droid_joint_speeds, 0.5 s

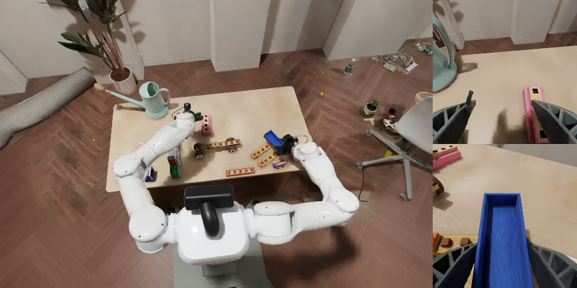R joints -67 -17 42 -79 57 10 27, 483 -377 75, 63 41 -67, 55 -83 1, 52. L joints 19 -62 -9 -76 -106 27 50, 646 95 171, 70 -4 -71, -6 -100 0, 69. Camera -138 -21 1304, 46 -1 -89, -6 -100 -2

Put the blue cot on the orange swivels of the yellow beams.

[0.01, -0.01, 0.00, 0.01, 0.00, 0.00, 0.00, 0.86, 0.00, 0.00, 0.00, 0.00, 0.00, 0.00, 0.00, 0.16]
